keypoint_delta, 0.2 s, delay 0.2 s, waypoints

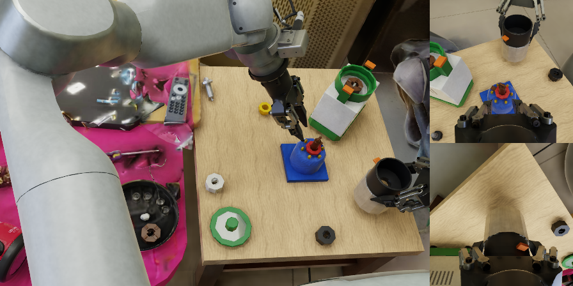R 440 786 405, -46 83 32, -57 0 -82, 75. L 278 753 499, 56 81 -16, -29 1 -96, 34. Camera 869, 12 85 51, 99 -14 0

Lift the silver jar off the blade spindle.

R499512501475498468521499536 L501498501503500504501499496
